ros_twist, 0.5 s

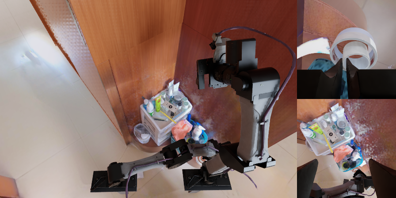R 275 -180 672, 77 13 -63, 17 -99 0, 87. L 157 -303 58, 4 -22 -98, -84 53 -15, 6. Camera -146 43 1160, 57 1 -82, -1 -100 -2

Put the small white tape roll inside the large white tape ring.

right_twist: {linear: {x: 0.000, y: 0.000, z: 0.000}, angular: {x: 0.00, y: 0.00, z: 0.00}}
right_gripper: {position: 0.087}
left_twist: {linear: {x: -0.001, y: 0.001, z: -0.025}, angular: {x: -0.01, y: 0.00, z: 0.00}}
left_gripper: {position: 0.000}
